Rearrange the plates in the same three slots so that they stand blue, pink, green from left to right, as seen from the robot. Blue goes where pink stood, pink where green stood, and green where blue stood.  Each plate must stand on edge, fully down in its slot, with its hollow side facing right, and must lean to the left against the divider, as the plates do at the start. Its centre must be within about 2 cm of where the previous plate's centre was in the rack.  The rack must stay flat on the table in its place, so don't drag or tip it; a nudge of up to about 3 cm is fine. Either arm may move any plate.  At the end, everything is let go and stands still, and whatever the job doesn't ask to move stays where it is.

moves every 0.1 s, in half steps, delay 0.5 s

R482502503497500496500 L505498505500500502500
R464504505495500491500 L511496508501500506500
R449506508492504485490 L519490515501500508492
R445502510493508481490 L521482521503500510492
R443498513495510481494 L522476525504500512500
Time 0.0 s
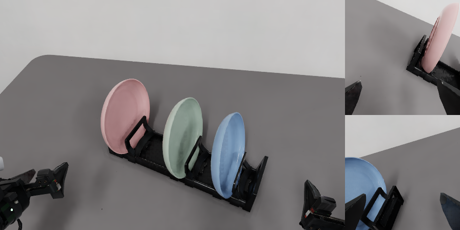C545 R569612316499528596594533491086 L435626337525536590591460490086

R443496513495512483491 L525476529504500514492
R439498513495510483492 L529476532504500516492
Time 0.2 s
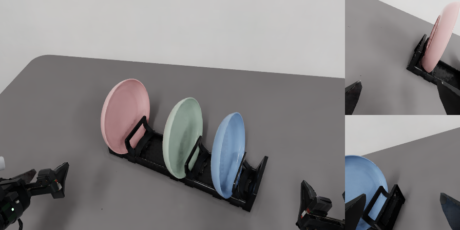C545 R565613317497530595595530493086 L436627338525537589592462490086

R435500514495508483500 L533476533505500517495
R459496510498508490500 L520478523506500511500
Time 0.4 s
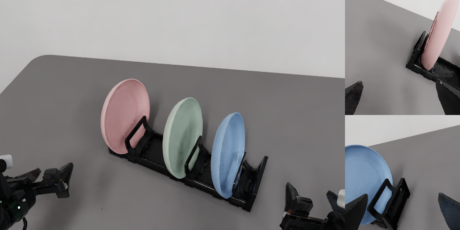C545 R559614317498533594597525493080 L438627338525539589593464490081

R459496508497508490492 L520480523506500511492
R447500510494506485492 L526482526504500516492
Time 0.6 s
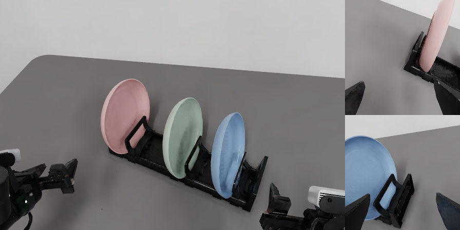C545 R553615318501536593598518492075 L440625340524540589594468489077

R437508510491504481500 L533480531505500517495
R460506506496506486500 L522482523504500512500
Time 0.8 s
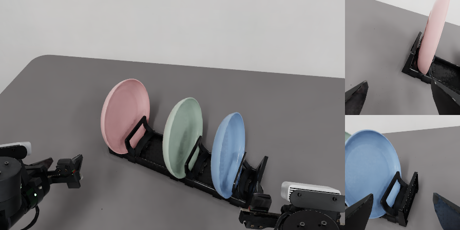C545 R546615319505539592599511490069 L443624343523541588595473488071

R468504505496506488492 L517484520503500510492
R471500506496504488492 L517486518502500510492
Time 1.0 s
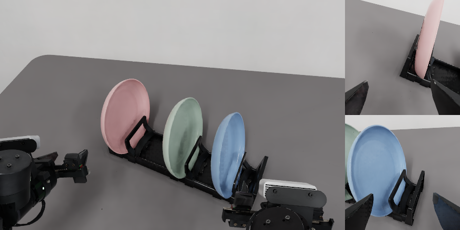C545 R541615321508540591599507488066 L446623345521541589597477488068

R470502505496504488500 L517488516502500510495
R478502503498504488500 L512490512501500508500
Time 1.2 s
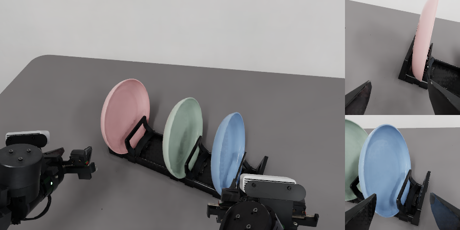C545 R535616321510542590599502489062 L448622347520542589597481487063

R484502502498504490500 L510492511501500508500
R488502504499504492500 L510492511503500506500
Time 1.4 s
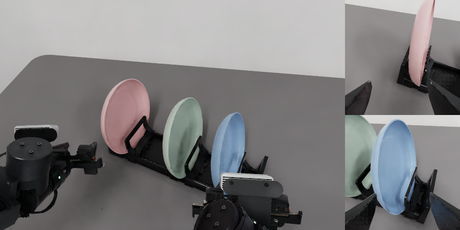C545 R531617322512544589599497488060 L450621349519542589598485486061

R490500503499504494500 L507494509
R490500502501502492500 L507492509501500506500
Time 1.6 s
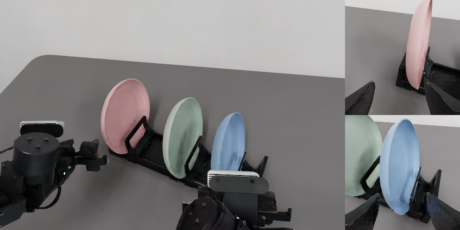C545 R526617323514545588599494488054 L452620351518542589598488486055

R490500502501502492500 L507490509
R492502503499502492500 L507494507
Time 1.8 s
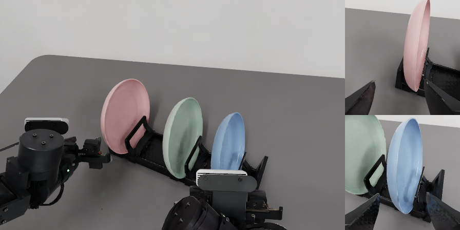C545 R524617323515546588599491488054 L453619352518543589598490486055

R496500503501504494500 L503498504
L502498502
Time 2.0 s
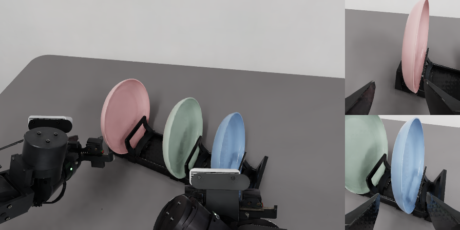C545 R522617323516547587599490487054 L454620353517543589599491485055

R504500499 L500498502
R506498501
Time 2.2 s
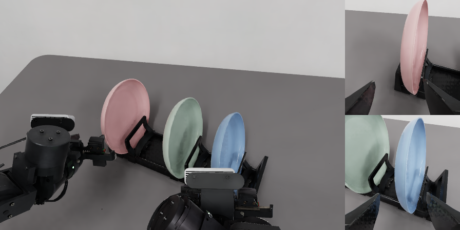C545 R521617323516547587599489488054 L455619353517543589599492485055

R506498501
R504498501
